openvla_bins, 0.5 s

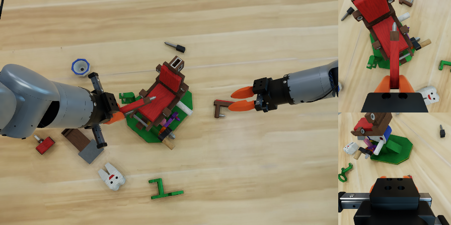R 154 -26 704, -77 17 62, 30 -76 58, 31. L -100 0 590, 33 6 94, 38 91 -19, 12. Camera 756, 0 -30 -95

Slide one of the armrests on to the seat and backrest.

140 126 143 151 132 114 89 131 123 137 119 118 106 0
